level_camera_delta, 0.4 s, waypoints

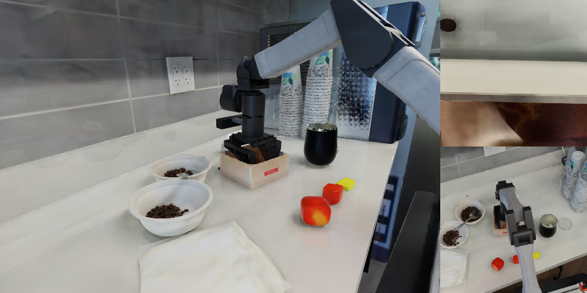R 101 262 585, -3 100 3, 80 0 60, 65. Camera 280, -1 31 95, 100 4 0

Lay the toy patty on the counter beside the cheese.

R499498501501500500499
